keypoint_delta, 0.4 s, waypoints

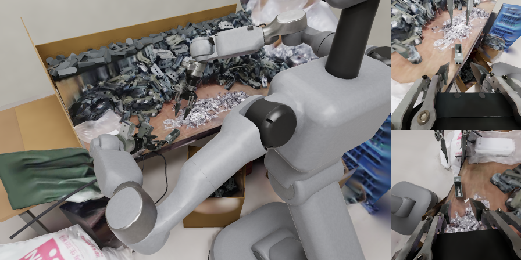R -66 760 834, -31 84 -45, -83 -1 55, 44. L -146 785 715, 46 58 68, 83 0 -56, 49. Camera 853, 0 71 70, 100 0 0

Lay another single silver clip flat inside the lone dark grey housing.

done
